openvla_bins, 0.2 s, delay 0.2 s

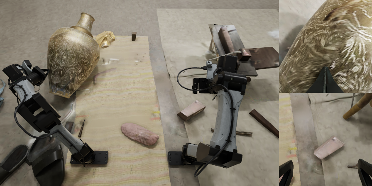R 306 -27 759, 1 4 100, 100 2 -1, 98. L -544 -129 942, 20 -50 84, 64 -58 -50, 0. Camera 950, 0 -51 -86

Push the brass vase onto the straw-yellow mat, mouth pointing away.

128 128 128 128 128 128 255 112 126 137 134 154 121 0
